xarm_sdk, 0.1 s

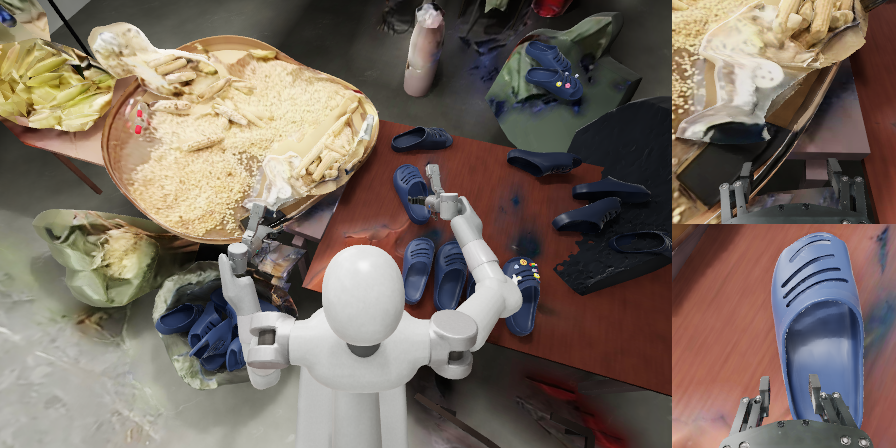R 638 -244 119, 59 27 -76, 21 -96 -17, 37. L 462 317 203, 78 -22 -58, -27 -96 0, 70. Camera -155 39 1390, 47 3 -88, 3 -100 -2
right.set_servo_cartesian([638.4, -244.2, 118.6, -167.1, -38.6, 4.1])
right.set_gripper_position(446)
left.set_servo_cartesian([461.9, 316.7, 202.8, -179.6, -54.5, -16.2])
left.set_gripper_position(850)

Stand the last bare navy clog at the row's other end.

right.set_servo_cartesian([654.4, -235.7, 112.3, -165.6, -38.2, 2.2])
right.set_gripper_position(460)
